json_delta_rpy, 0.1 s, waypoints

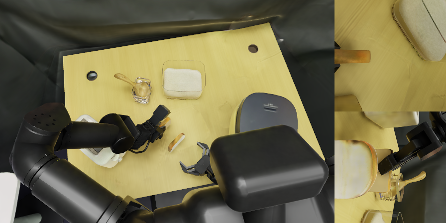R 209 45 86, 79 57 -22, 59 -81 1, 106. L 328 139 112, 30 -41 -86, -81 -59 0, 14. Camera 97 151 1060, 30 -5 -95, -18 -98 0

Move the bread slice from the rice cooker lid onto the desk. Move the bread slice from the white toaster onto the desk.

{"right": {"position": {"x": -0.1, "y": -0.3, "z": -0.2}, "rotation": {"roll": -0.4, "pitch": 0.2, "yaw": 0.0}}, "left": {"position": {"x": -3.9, "y": -0.6, "z": -15.4}, "rotation": {"roll": 0.3, "pitch": 0.3, "yaw": 0.6}, "grip": 0.12}}
